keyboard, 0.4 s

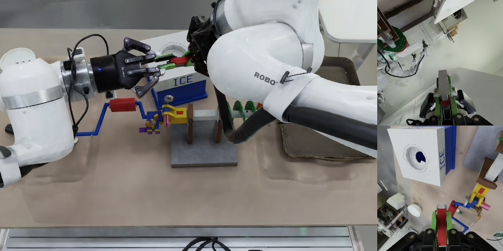R 11 548 499, -42 85 30, 26 43 -86, 14. L -36 534 478, 95 5 31, -26 -44 86, 13. Camera 858, 1 86 51, 100 -2 0

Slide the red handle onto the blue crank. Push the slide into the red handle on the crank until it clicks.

R> d3 r9 s3 z13 L> x13
